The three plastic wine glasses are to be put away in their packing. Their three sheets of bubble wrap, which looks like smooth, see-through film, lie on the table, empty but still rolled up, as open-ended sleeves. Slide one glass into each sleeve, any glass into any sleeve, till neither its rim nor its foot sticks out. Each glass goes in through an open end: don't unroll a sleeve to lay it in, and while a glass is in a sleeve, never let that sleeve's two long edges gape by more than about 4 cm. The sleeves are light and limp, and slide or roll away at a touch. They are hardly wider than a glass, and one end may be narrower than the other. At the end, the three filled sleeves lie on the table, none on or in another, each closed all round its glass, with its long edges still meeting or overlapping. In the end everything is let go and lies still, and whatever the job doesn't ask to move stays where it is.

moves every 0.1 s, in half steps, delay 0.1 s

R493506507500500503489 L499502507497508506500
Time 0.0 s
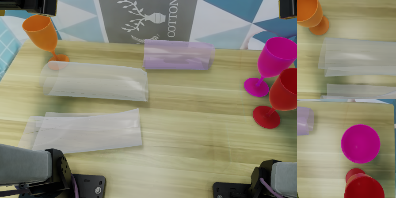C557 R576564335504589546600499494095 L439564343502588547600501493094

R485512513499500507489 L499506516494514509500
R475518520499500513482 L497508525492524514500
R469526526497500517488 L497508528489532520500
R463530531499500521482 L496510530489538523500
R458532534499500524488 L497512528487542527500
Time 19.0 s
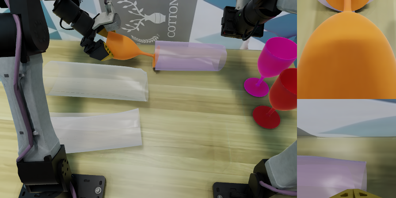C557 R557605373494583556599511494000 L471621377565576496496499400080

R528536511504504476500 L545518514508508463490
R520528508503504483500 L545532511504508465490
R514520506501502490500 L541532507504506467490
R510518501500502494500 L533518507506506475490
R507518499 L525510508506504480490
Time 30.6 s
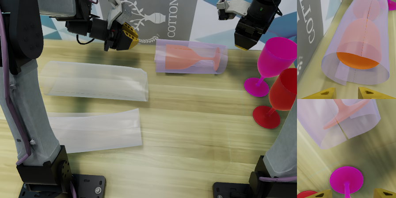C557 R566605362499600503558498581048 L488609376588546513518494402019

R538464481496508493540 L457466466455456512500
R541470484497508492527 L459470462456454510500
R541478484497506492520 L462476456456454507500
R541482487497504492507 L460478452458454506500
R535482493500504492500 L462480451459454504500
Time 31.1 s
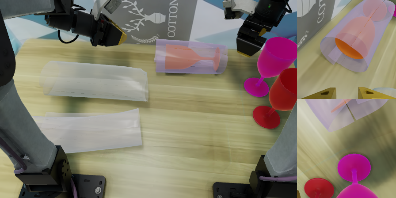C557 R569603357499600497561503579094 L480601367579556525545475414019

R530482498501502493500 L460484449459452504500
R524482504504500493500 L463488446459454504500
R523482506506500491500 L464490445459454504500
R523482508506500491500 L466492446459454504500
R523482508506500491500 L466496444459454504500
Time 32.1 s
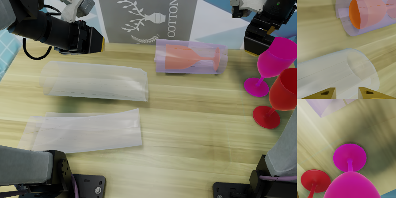C557 R573601357502600498562501579094 L469594347558574535581454463019

L484506473476474502500
L487502479480478503500
L489504483482480501500
L490504484482480501500
L490502484483480503500
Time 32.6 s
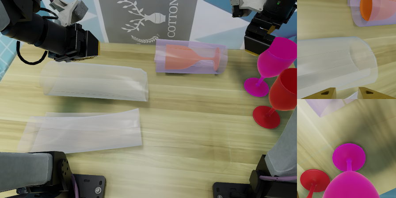C557 R573601357502600498562501579094 L466594343552579534586452480019

L491498483483482503500
L496498490487486501500
L497498497493492501500
L500496503
L500494506
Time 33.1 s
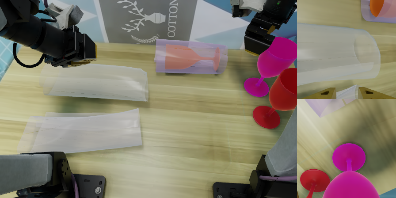C557 R573601357502600498562500579094 L464595340548582532588453491019

L501494507
L501494507
L503494506
L503494506
L503494506
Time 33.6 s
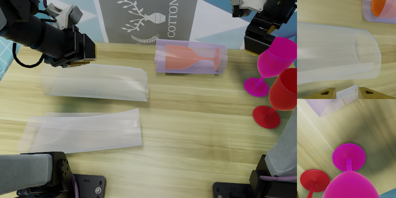C557 R573601357502600498562500579094 L464594340547582532588453491019

L501496504
hold
hold
hold
hold
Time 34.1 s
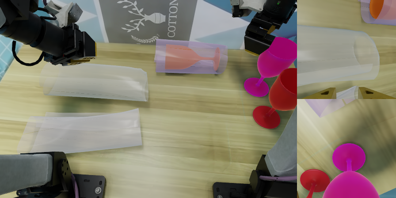C557 R573601357502600498562500579094 L464594341547582533588453491019

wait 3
R510500490497500494500
R521500482493500490500
R535506473490500484500
R548512466487500479500
R554518460484498476500
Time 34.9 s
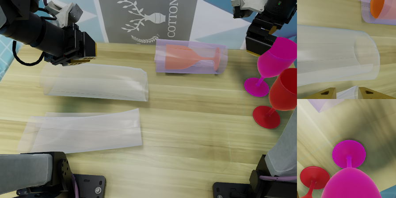C557 R576601356505600496562500578094 L464594341547582533588453491019

R554520457483498475500
R546516462486498477500
R541510467490498482500
R532506476493498484500
R527502481496498487500
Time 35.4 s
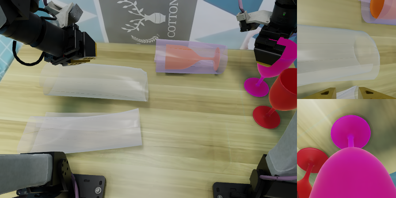C557 R582605350514598486563502578094 L464594341547582533588453491019

R517500486497496492500
R511500489497496494500
R510498490499498496478
R510498490500498494478
R510498490500498494487
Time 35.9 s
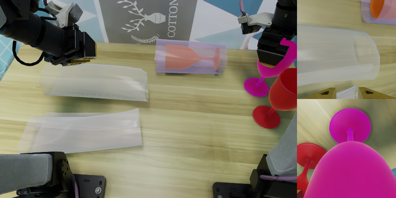C557 R583606350515598486562502578080 L464594341547582533588453491019

R510498490500498494493
R510498493499498496493
R507500496500498497493
R504486499503500500490
R500474500506500506490
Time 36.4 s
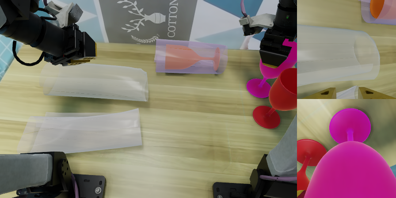C557 R584605348517597486562501579079 L464594341547582533588453491019

R475472500506492511490
R446472500506484517490
R421478483503476525490
R405486468500470534490
R422496465496476530490
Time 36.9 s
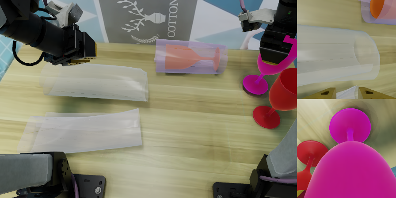C557 R578601347512599491554501584079 L464594341547582533588453491019

R423502461494476534490
R418504461497474540490
R429504466497478534490
R425496476503478540490
R419492485506476545490
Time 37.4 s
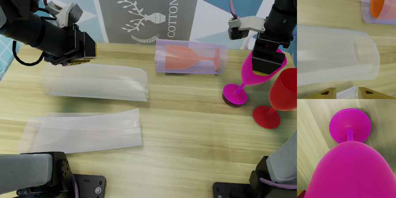C557 R567601340496599490541510591079 L464594341547582533588453491019

R414494485507476552490
R411492491509474557490
R415490500513476558490
R421492506514476559490
R428496510516478561490
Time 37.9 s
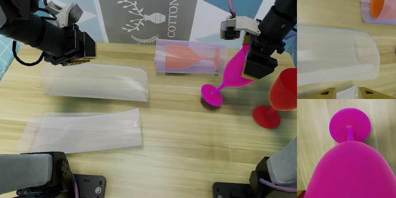C557 R555600337471595492524515596079 L464594341547582533588453491019

R432498512516478564490
R439506516519480564490
R441514517519480564490
R442528521519480564490
R445538524519480564490
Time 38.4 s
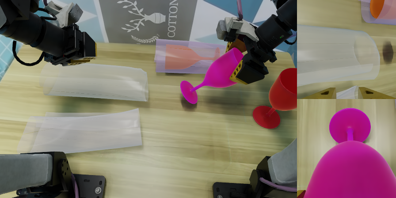C557 R547603338444583495507510599079 L464594341547582533588453491019

R449544526516484558490
R455540523516488549490
R460530520513492541490
R468522519510494535490
R470518516507498530490
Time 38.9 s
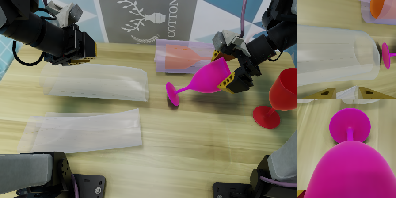C557 R542612340428569495495502600079 L464594341547582533588453491019

R473516513502500524490
R472514509497502523490
R475514509496502521490
R476514504493504518490
R477514503493504516490
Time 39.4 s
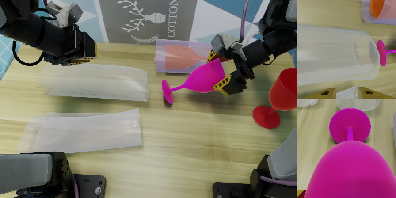C557 R540614341423564497495498600079 L464594341547582533588453491019

R477514503493502513490
R479512502493502510490
R482512501492502509490
R483512500490502510490
R486510500489502509490
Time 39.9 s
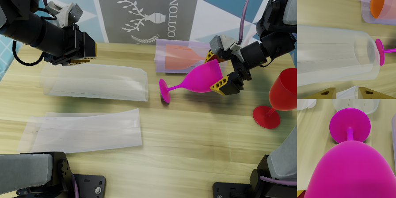C557 R538615342422562498495496600079 L464594341547582533588453491019

R487510499489502509490
R487510499489502509490
R489508497490502507490
R492506497493500504490
R497504497496500501504
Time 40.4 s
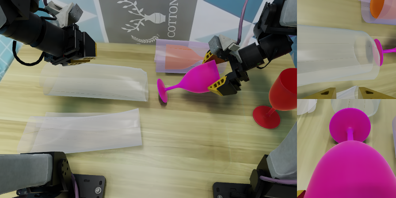C557 R537616342420559497496500600079 L464594341547582533588453491019

hold
R500502497499500499490
hold
hold
R500500497499500501490
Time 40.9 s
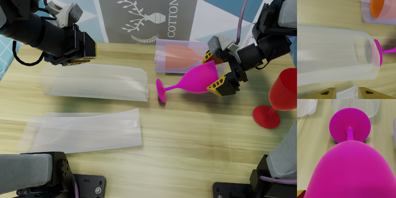C557 R537616342419559497496501600079 L464594341547582533588453491019

R496498496499500504490
R490496496
R487496496499498507490
R487496499
R492496500500498506504
R496494501
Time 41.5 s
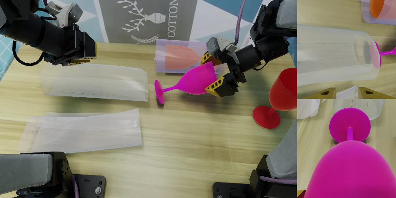C557 R535616341418558495495502600079 L464594341547582533588453491019

R496494501500500503490
R496494501
R497494500
R499494501
R500494503
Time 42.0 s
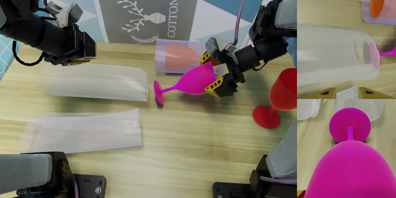C557 R535616341418557494495502600079 L464594341547582533588453491019

R499494501
R500494503
R500494503
R500494503
R500494503503500503504
R499494504503500503490
R499494504503500503493
R499496504503500503493
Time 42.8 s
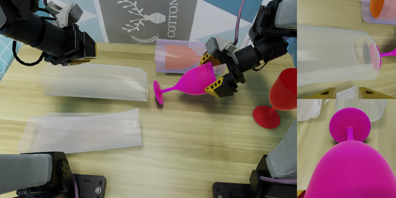C557 R535616341418557494495502600079 L464594341547582533588453491019

R500498503501500501493
hold
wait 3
R497496503
R494490506
R489490509500502500490
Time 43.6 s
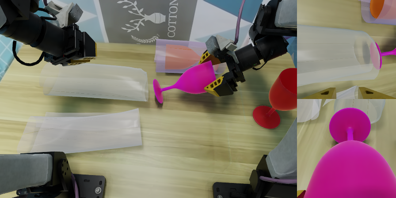C557 R535615342418556495495501600079 L464594341547582533588453491019

R486492509
R480496506
R479496507
R477496509
R475496509
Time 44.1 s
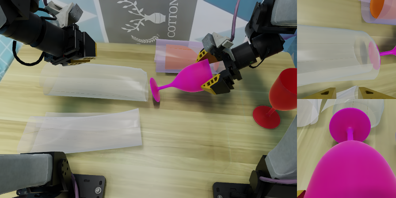C557 R531614342417556494494503600079 L464594341547582533588453491019

R475496511
R475494511
R476492513504504499504
R476490516504504499490
R476486516504504499493
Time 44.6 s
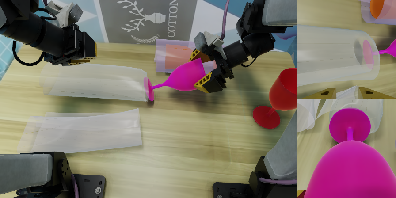C557 R527615343418556493494504600079 L464594341547582533588453491019

R476482516506504500493
R476478516507504499493
R477476517508502500490
R479474518511502500490
R480476517511502500490
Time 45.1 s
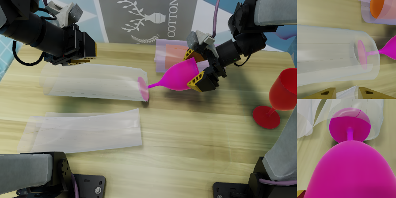C557 R523614344418557492495506600079 L464594341547582533588453491019

R479480513511502500490
R477480511511502500504
R483482511511502500500
R489484509510502501490
R494486509508502500490
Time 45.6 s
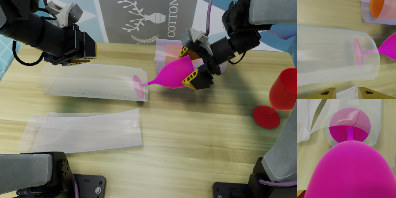C557 R520614345418557492494505600079 L464594341547582533588453491019

R496486507508502500490
R496486507508502500490
R496486507510502501504
R496488504507500501500
R499492501504500501490
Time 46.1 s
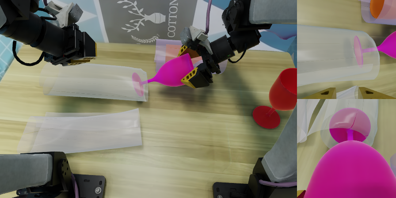C557 R519612346418557495495502600079 L464594341547582533588453491019

hold
hold
hold
R500502497500500500504
R500502497500500500490
R500500497500500500493
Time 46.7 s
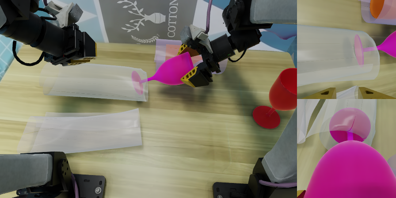C557 R519612346418557495495502600079 L464594341547582533588453491019

R500500500500500500493
R500498500500500500493
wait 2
R496502504501504507490 L486504503497500503500
R493504510504508516490 L473506507496502507500
R487512507506512523490 L456508510493502510500
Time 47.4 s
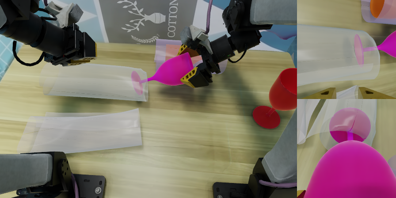C557 R519612346416555496496501600079 L464595341547583530588453491019

R487518507507516524490 L443506514494504514500
R487518504509516525504 L434506513493504518500
R489514506510516524500 L428510510492506523500
R487508510510514521490 L421516509489506526500
R489506511510512521490 L417518507490508527500
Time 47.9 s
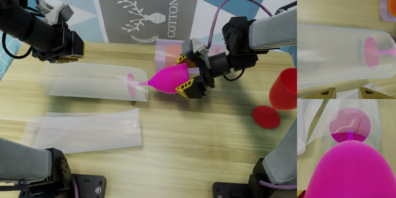C557 R516618342410543503505503600079 L453597345541587526591459493019

R490504516510510518490 L414520507487508527500
R490504513510510518504 L411520507486508528500
R489504511510508516500 L410520509485508530500
R487504510510508516490 L408520507485508530500
R486500514511506514490 L408522505485508530500
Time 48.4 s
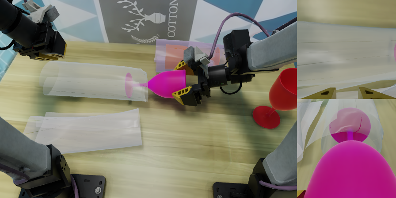C557 R514621340406534509511504599079 L438601349529594518596472492019

R489500514511506514490 L407522503485508530500
R489500514511506514504 L410524503483508528500
R489506511510506513500 L410524503483508528500
R489510511507504513490 L415526503483506528500
R490512513507504510490 L419524502483506526500
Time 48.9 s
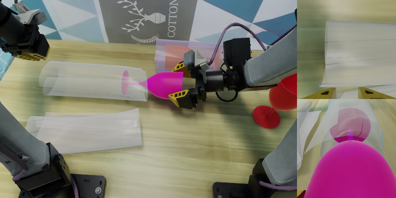C557 R512622340404526513514502599079 L422606352516598510598485490019

R493508516507504507490 L441516497487504521500
R493510513507504507490 L446516497487504518500
R493512510507504507504 L450514496489502517500
R494516509506504506500 L449514500490502516500
R496510510506502503490 L460512497492500514500
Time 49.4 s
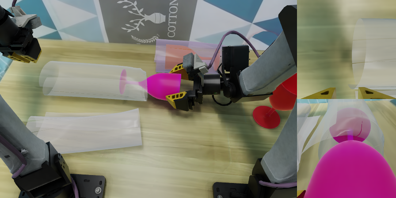C557 R511623340403521514515502599079 L414610354507600504599493488019

R497508511507502501490 L465510496493500513500
R497512508 L467508499494502511500
R497516506503502500490 L466510500494500511500
R497520503 L465512502494500511500
R499518504500504500504 L469508500494500511500
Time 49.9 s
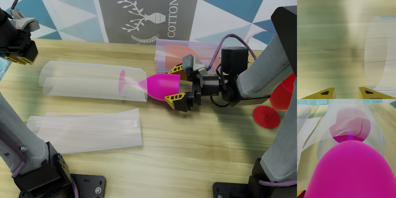C557 R510623340403519514514501599079 L411612354503600502599497487019

R497522503 L473504499494500509500
R499524501500504500490 L479500499496498507500
R499522504 L480500497497498506500
R500516506 L483502494497498506500
R500512508 L483502494497498506500
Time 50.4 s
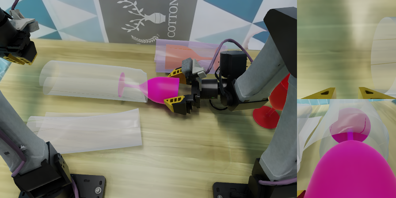C557 R510625339403518514515503599079 L410612354502600501599498487019

R500512508 L486502494
R501512507 L492502497
R500514506 L496500499
R500512506501502499504
R500508506501502499490
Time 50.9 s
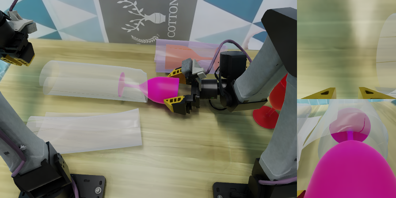C557 R509626339403518514514502599079 L408612354500600500599500487019

R501504507501502499493
R501500507501502499493
R501502504501502499493
R501500504
R501500504
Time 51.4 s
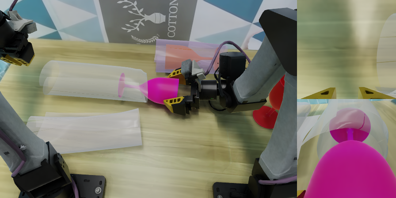C557 R509627339403518514515502599079 L408612354500600500599500487019

hold
hold
hold
R501500501500500500514 L500516500500500500495
R500500503500500500513 L501530499500500500495
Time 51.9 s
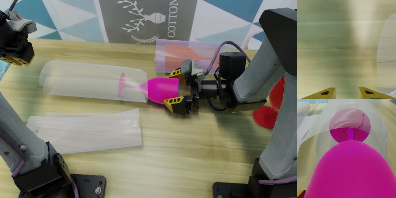C557 R510627339403519515515502599082 L408612354499600500599501487017

R508506497496500496509 L500546497499500499493
R514512491494500492500 L503558492
R525514486493500487500 L503560492
R532508484494502486500 L504562493499502499500
R538506487494502483500 L504562493
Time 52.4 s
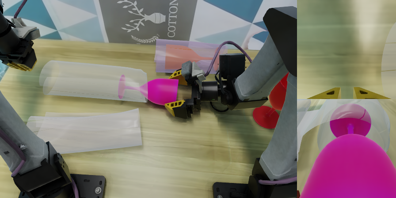C557 R512629339404523514515504599091 L408620354499600500599501487011

R538510484494502480500 L503560494
R538512484493502479500 L507552496500502500490
R537514483493502476500 L513542496500502500490
R531512489493502476500 L517528494
R527510493494504477500 L520520494
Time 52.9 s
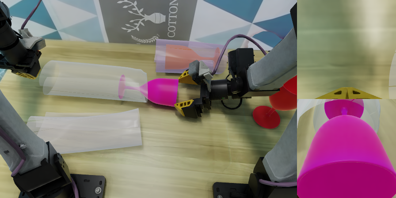C557 R519630339408535516519503598091 L408628353499600501599501487000

R518508496496504479491 L517512494
R513506496496506482491 L516510493
R507502499497504483481 L514508491
R503498500497504486486 L513508490
R501498501499502490479 L513508490
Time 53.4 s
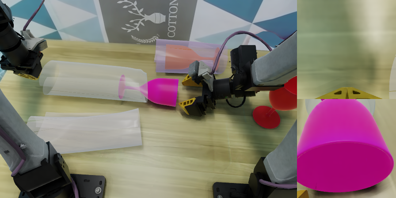C557 R522632339413545519522502598070 L408628353499600501599501486000

R499496499499502493486 L513508490
R496496499500500497479 L511504491
R493494499500500500486 L507500496
R487490499499500501478 L503496500
R482488501499502501485 L501496501
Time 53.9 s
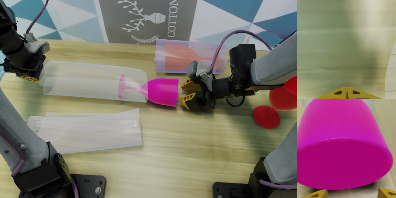C557 R521632340414548519522501598037 L410630352500600499599500486000

R469484511503504508480 L499494501
R459480521509506517487 L500496500
R446482520509506523493 L500496500
R436486516506504523500 L500496500
R434488513503502523500 L499496501
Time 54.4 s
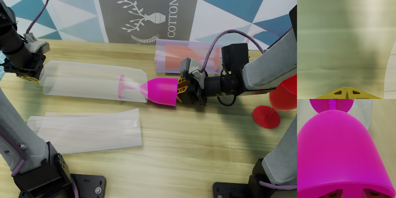C557 R513631342411541522523499597017 L410630352500600500599500486000

R436486513504500521500
R446486514503502520500
R452490512503502517500
R453490510503504517500
R453488507503504517500
